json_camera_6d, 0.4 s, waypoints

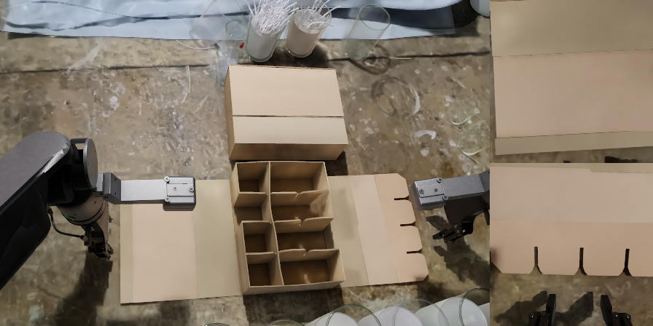R 352 105 942, -28 42 86, -10 -91 41, 48. L -223 115 830, -5 41 91, 10 91 -40, 46. Camera 859, 17 -42 -89
{"right": {"position": [0.352, 0.105, 0.942], "rotation": [-0.955, -0.034, -0.296, -0.096, -0.905, 0.414], "gripper": 0.048}, "left": {"position": [-0.223, 0.115, 0.830], "rotation": [0.994, -0.074, 0.083, 0.102, 0.910, -0.402], "gripper": 0.046}}

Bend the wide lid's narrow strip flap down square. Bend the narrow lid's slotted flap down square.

{"right": {"position": [0.347, 0.105, 0.949], "rotation": [-0.956, -0.023, -0.294, -0.104, -0.906, 0.409], "gripper": 0.043}, "left": {"position": [-0.225, 0.118, 0.838], "rotation": [0.993, -0.065, 0.094, 0.098, 0.910, -0.404], "gripper": 0.044}}
